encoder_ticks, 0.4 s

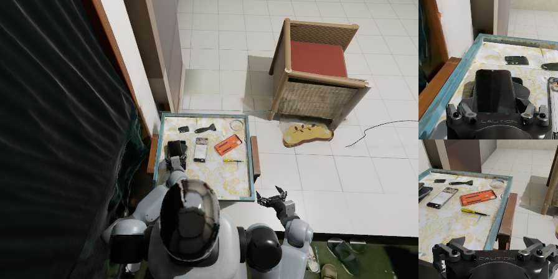R joints -108 81 73 136 13 -34 -47, 295 -315 169, 78 23 -58, 27 -96 -2, 101. L joints 49 -65 12 -103 -55 20 -63, 540 164 44, 79 18 -58, 22 -97 0, 76. Camera -92 -42 1332, 49 1 -87, 2 -100 0
823,2975,2876,3598,2191,1658,1512,101,2611,1309,2182,876,1420,2279,1333,76

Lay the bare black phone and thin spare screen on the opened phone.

823,2975,2876,3598,2191,1658,1512,101,2608,1310,2178,866,1419,2282,1329,34
